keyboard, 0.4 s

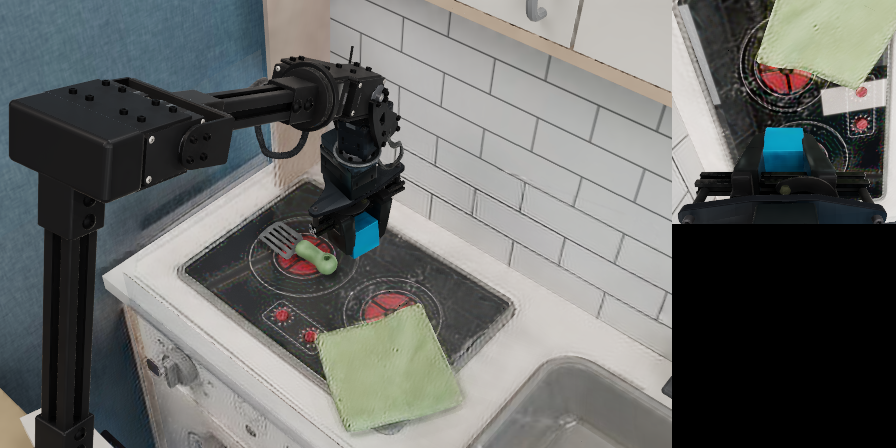R 20 568 579, 1 100 2, -80 2 -60, 31. Camera 633, 0 69 72, 100 0 0

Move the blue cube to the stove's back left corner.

> a23 f24 w79 x31
